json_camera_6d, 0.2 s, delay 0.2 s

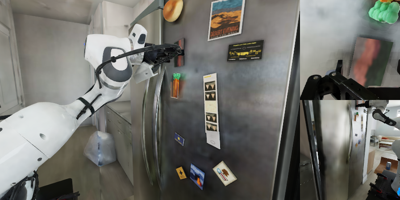R 109 -178 596, 88 -6 47, -47 7 88, 88. Camera 1416, 1 -99 -16
{"arm": {"position": [0.109, -0.178, 0.596], "rotation": [0.087, 0.996, -0.033, -0.469, 0.071, 0.881], "gripper": 0.088}}

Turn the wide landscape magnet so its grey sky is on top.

{"arm": {"position": [0.118, -0.185, 0.600], "rotation": [0.049, 0.997, 0.058, -0.488, -0.026, 0.872], "gripper": 0.087}}
